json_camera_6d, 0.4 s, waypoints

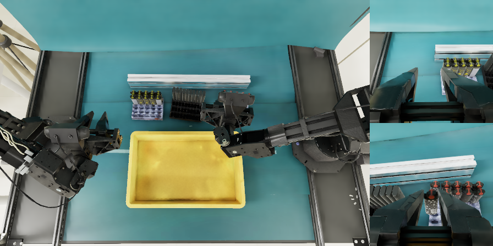R 132 -79 725, 7 -69 72, 99 11 1, 19. L -241 -23 621, 4 -79 61, 100 2 -3, 32. Camera 806, 1 -29 -96
{"right": {"position": [0.132, -0.079, 0.725], "rotation": [0.089, -0.711, -0.697, 0.994, 0.109, 0.015], "gripper": 0.019}, "left": {"position": [-0.241, -0.023, 0.621], "rotation": [-0.007, -0.607, -0.795, 0.999, 0.025, -0.028], "gripper": 0.032}}

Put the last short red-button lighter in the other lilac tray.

{"right": {"position": [0.138, -0.106, 0.747], "rotation": [0.065, -0.621, -0.781, 0.995, 0.101, 0.003], "gripper": 0.004}, "left": {"position": [-0.241, -0.023, 0.621], "rotation": [-0.007, -0.607, -0.795, 0.999, 0.024, -0.028], "gripper": 0.032}}
